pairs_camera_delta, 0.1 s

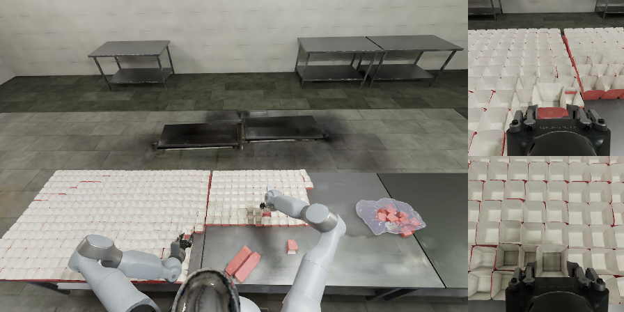R 214 347 1342, 1 41 91, 100 -2 -1, 51. L -283 479 1243, 5 -19 98, 100 1 -5, 50. Camera 1322, -2 -70 -72

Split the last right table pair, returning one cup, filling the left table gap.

R: position x=+9 y=+2 z=+14 rotation rx=+0.5 ry=+1.4 rz=+0.7 grip=-3 | L: position x=-7 y=+4 z=+5 rotation rx=-0.1 ry=-0.9 rz=-0.6 grip=-2
